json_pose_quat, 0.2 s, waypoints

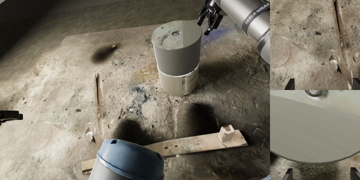R 682 -331 345, 1 44 -90, 100 -3 -1, 88. L 369 525 442, 47 2 -88, -1 -100 -3, 88. Camera -2 0 848, 65 9 -76, -15 -96 -24
{"right": {"position": [0.682, -0.331, 0.345], "rotation": [0.158, -0.700, -0.678, -0.158], "gripper": 0.088}, "left": {"position": [0.369, 0.525, 0.442], "rotation": [0.012, -0.970, 0.010, -0.244], "gripper": 0.088}}

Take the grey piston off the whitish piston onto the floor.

{"right": {"position": [0.674, -0.322, 0.259], "rotation": [0.196, -0.694, -0.662, -0.204]}}
